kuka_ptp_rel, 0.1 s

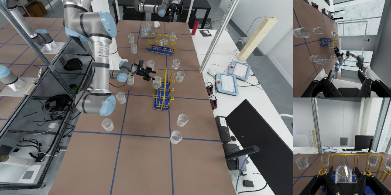R joints 9 -93 119 -70 21 87, 452 -326 202, 96 -10 -26, -10 -99 1, 81. L joints -71 -121 -93 -61 -211 11, 558 226 455, -34 -91 -22, -6 -21 97, 88. Camera 403 -1122 1004, -2 57 -82, 100 5 1

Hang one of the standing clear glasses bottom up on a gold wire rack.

R: GRIP(81.0)
L: PTP_REL {A1 0.60, A2 -0.93, A3 0.04, A4 0.82, A5 -2.29, A6 0.46}
